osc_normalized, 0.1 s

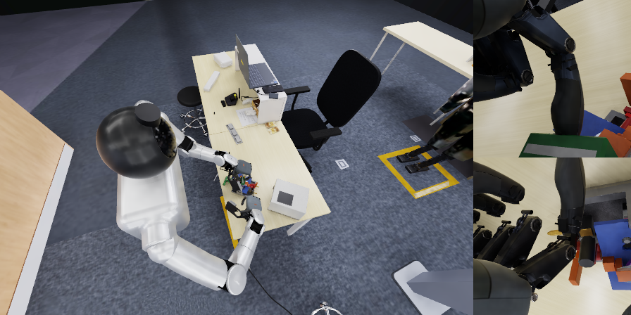R 322 -159 71, -31 13 -94, 40 92 0, 38, tips 22 90 51, 6 152 133, -22 87 78, -43 102 82, -63 120 75. L 384 -7 95, -3 -8 -100, -94 35 0, 18, tips 20 -60 63, 14 -129 133, -18 -101 59, -38 -117 63, -56 -130 67. Camera 177 -462 1081, 19 52 -83, 94 -34 0

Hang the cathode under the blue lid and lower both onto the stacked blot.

[0.000, 0.000, 0.000, 0.000, 0.000, 0.000, 0.22, 0.000, 0.000, 0.000, 0.000, 0.000, 0.000, 0.000, 0.000, 0.000, 0.000, 0.000, 0.000, 0.000, 0.000, 0.000, 0.001, 0.002, -0.003, 0.000, 0.000, 0.000, 1.00, 0.000, 0.000, 0.000, 0.000, 0.000, 0.000, 0.000, 0.000, 0.000, 0.000, 0.000, 0.000, 0.000, 0.000, 0.000]
